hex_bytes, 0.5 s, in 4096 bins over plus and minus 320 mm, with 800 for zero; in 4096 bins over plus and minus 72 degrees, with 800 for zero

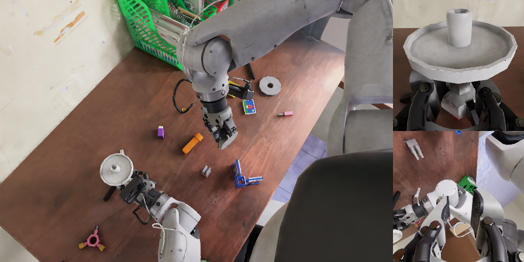R 69 648 223, 22 85 -48, 66 -49 -57, 27. L -239 813 175, -80 -3 60, 60 -1 80, 28. Camera 903, 0 93 36, 100 0 0

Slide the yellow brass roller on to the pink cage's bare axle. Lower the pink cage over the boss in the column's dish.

800800800800800800C7B80B8087FC7F6814802705
